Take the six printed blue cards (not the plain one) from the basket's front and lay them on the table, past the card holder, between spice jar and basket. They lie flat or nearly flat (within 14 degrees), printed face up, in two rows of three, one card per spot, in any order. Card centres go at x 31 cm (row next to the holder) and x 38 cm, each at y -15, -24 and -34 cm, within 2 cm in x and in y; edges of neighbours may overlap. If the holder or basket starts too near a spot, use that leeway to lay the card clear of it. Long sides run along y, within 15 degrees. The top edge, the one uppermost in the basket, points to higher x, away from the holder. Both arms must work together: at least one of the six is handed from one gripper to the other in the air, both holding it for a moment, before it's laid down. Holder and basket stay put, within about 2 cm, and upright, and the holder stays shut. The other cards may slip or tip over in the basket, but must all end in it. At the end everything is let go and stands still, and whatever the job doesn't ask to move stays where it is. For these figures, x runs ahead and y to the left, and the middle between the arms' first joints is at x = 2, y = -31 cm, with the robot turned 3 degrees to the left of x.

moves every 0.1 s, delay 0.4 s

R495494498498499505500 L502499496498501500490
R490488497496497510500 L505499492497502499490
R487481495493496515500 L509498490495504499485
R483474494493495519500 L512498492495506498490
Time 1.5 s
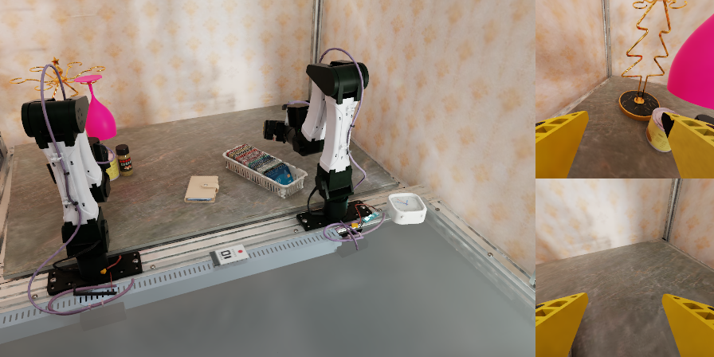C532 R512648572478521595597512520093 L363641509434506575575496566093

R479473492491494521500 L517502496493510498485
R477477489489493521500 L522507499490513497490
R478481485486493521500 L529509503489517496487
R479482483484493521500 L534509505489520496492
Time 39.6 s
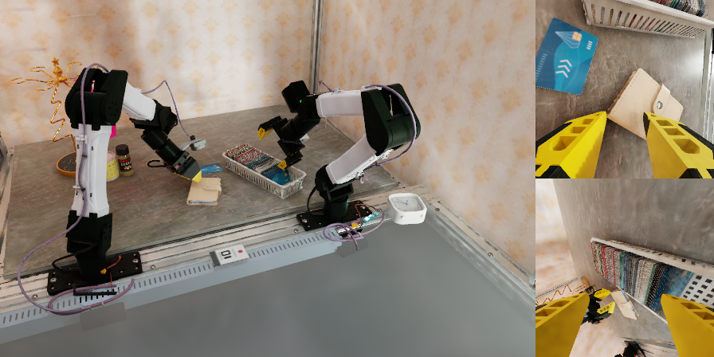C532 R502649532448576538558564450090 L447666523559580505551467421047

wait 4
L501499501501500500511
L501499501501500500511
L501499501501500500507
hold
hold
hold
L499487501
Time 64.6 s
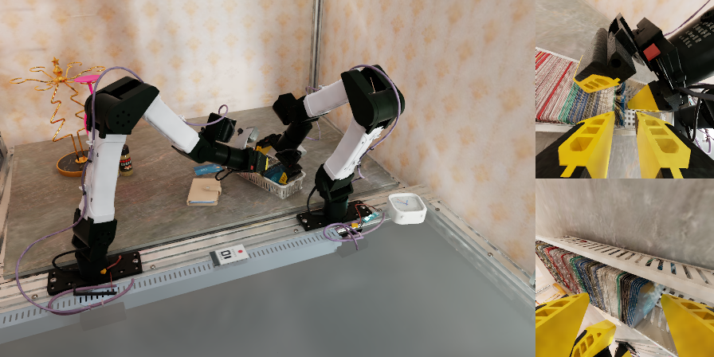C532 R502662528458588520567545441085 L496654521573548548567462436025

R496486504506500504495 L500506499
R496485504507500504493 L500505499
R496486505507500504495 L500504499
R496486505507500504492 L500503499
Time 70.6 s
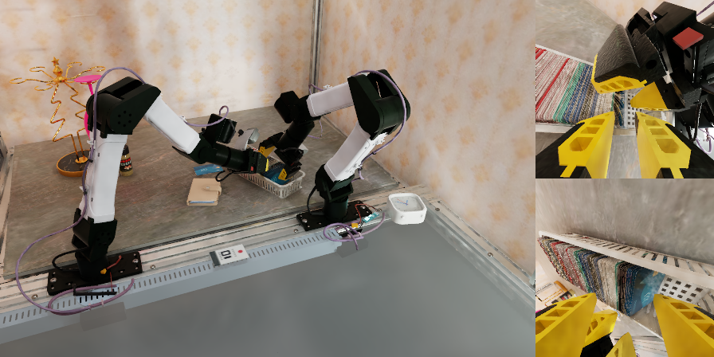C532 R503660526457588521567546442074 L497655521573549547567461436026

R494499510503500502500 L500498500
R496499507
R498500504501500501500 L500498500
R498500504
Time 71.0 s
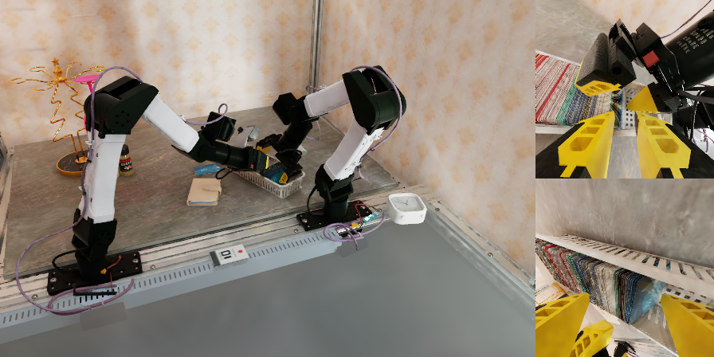C532 R503662527458589520568545442090 L497653521574548548566461436026

R498500504
R498500504
R498500504
R498500504 L500498500
R498500504
R498500504
R498499503
R498499501
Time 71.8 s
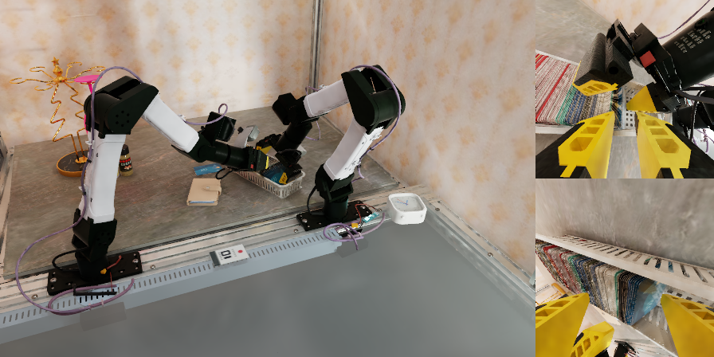C532 R502662528458589520568545442090 L497653521574548548566461436026

hold
hold
hold
hold
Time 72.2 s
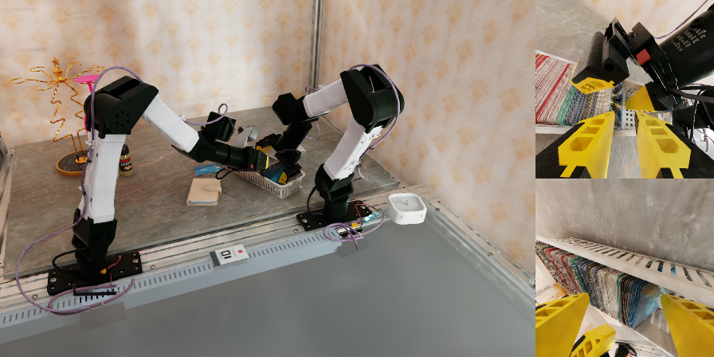C532 R502663529458588521567546442090 L497653521574548548566461436026

L500498500
L500498500
R499499500500500500481 L499501501500500500500
R500498500501500500481 L498504502499499501500
R500494502502500501487 L498504502499499501493
R499490503504500503500 L497505502499499501493
R498487504506500504495 L497506503499499501494
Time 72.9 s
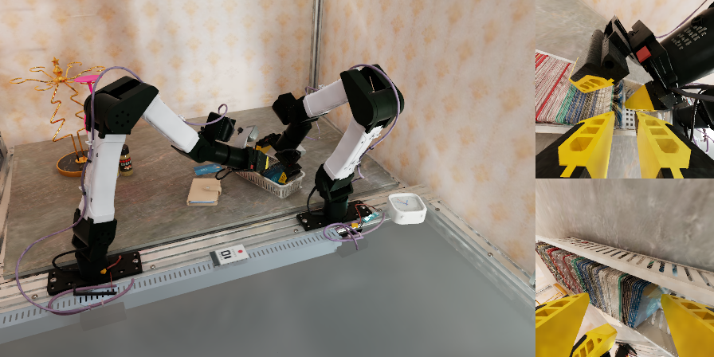C532 R502662529457588521567546442086 L497653521574548548566461436026

R497484505507500505500 L497506503
R497485505507500505495 L497506503
R497486505506500504500 L497506503
R497486505506500504493 L497506503
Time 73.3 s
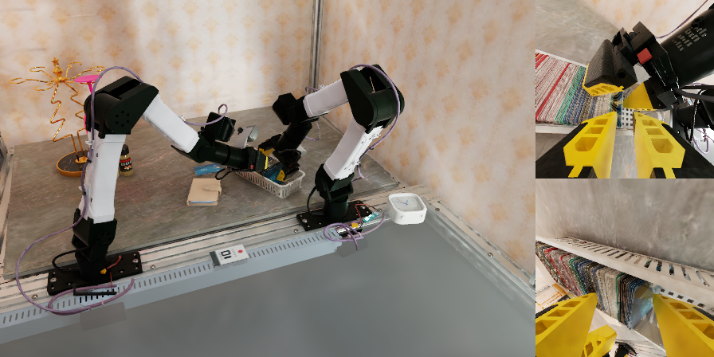C532 R502662528458588521567546442069 L497653521574548548566461436020

R497486505506500504495 L497506502
R496485505507500505493 L498506501
R496484506507500505495 L499506500
R497489505505500504495 L500505500
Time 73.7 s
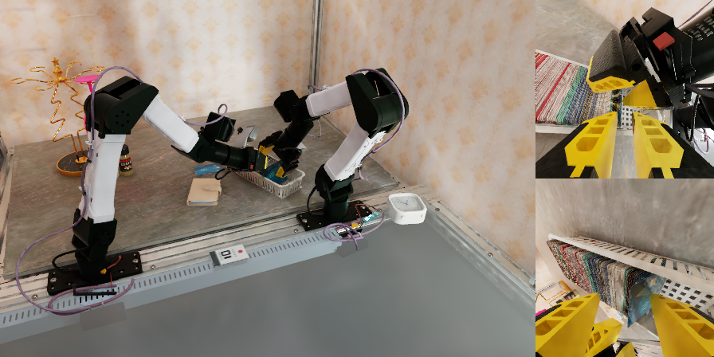C532 R502659529456586524566550444063 L496653521574548548567461436019

R497494504503500502500 L500504499
R497496504503500502500 L500504499499500501482
R497496504503500502500 L500504499499500501482
R497496504503500502500 L500504499499500501495
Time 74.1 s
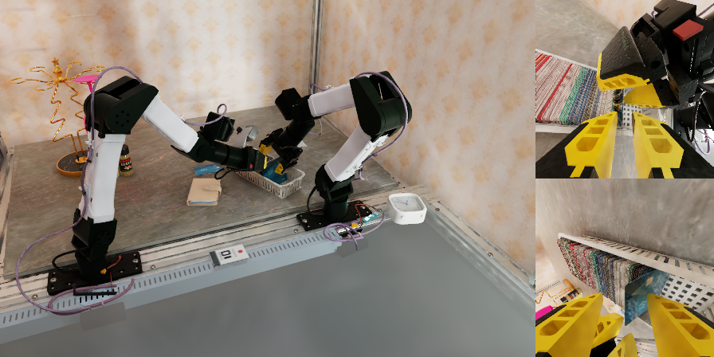C532 R502657529454585527565553445055 L496653522573548548567461436019

R497496505503500502500 L502503498
R497495505503500502500 L502503498
R497496505503500502500 L502503498
R497496505503500502495 L502503498
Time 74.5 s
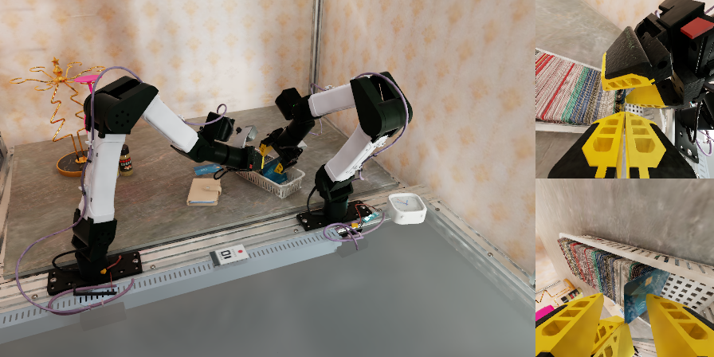C532 R502657529454585527565553445053 L495653522573548549568462437000

R497496505503500502495 L502503498
R497495505503500502500 L501503498
R496495505503500503500 L501503498
R496495505503500503500 L501503499
R496495505503500502500 L501503498
R497496503502500502500 L501503498
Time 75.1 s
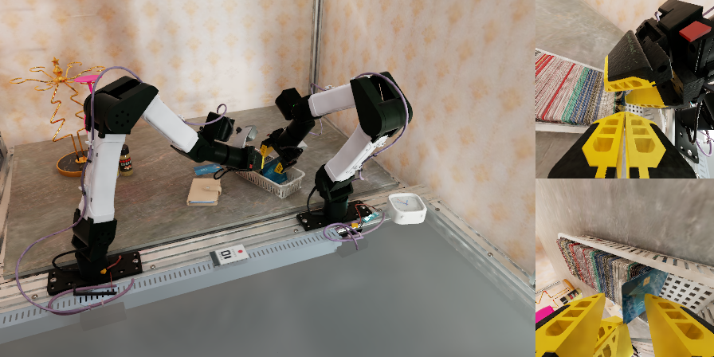C532 R502657529454585527565552445049 L495653522573548549568462437000

R499498501501500501500 L501503498
R500500499500500500500 L501503498
R501500498499500500500 L501503498
R502501496498500499514 L501503499
R503502495497500499514 L501503499
R503502495497500499508 L501503499
R503502495 L501503499
R503502495 L500503500
R503502495 L500503500
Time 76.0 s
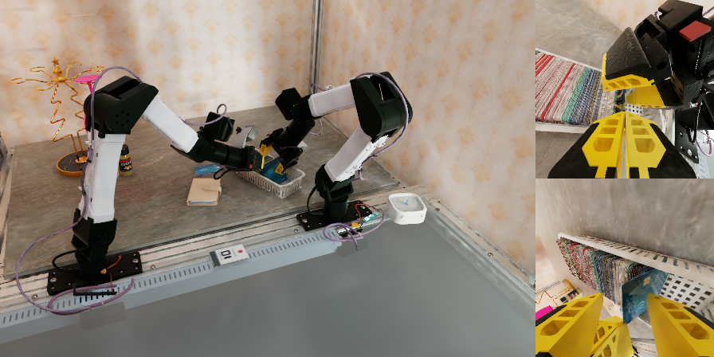C532 R502657529454585527565552445058 L495653522573548549568462437000

R503502495 L500503500
R502502495 L500503500
R502502494 L500503500
R502502495 L500503500
R501502496 L500503500
R501501496 L500503500
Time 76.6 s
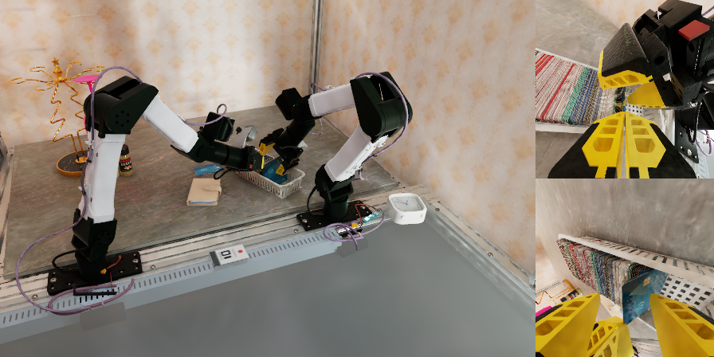C532 R502657529454585527565552445062 L495653522573548549568462437000

R501501496 L500503500
R501501496 L501503499
R501501496 L500503500
R501501496 L500502500
R501501497
R500500498
hold
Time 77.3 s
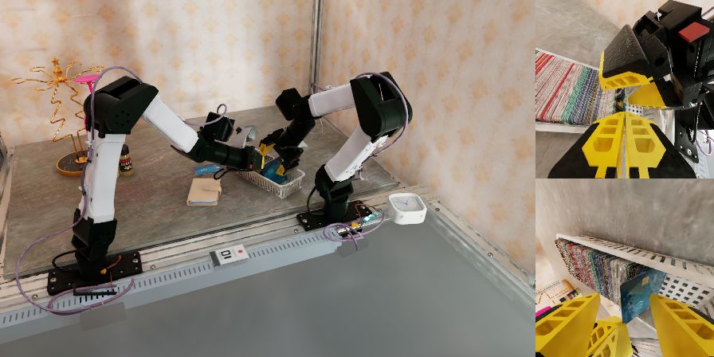C532 R503658528455585526565552444062 L496653522573548549567462437000

hold
hold
R499493501503500502520 L502501497500501500500
R498487502506500504520 L505499495
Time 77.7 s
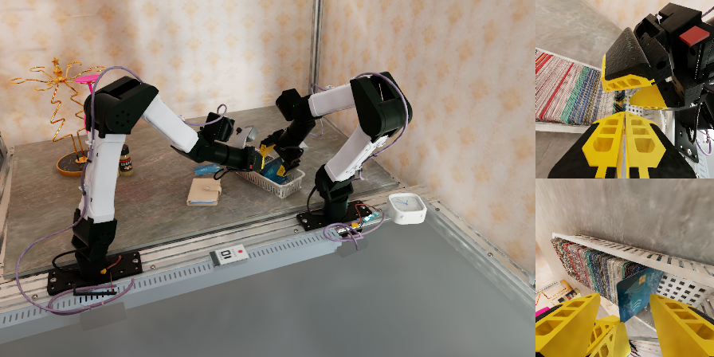C532 R503658528455586525566550444062 L496653522573548549567462437000

R498487502506500504511 L504499495
R499487502506500504509 L503499496
R499489502505500503509 L503498498
R499489502505500503505 L502498499
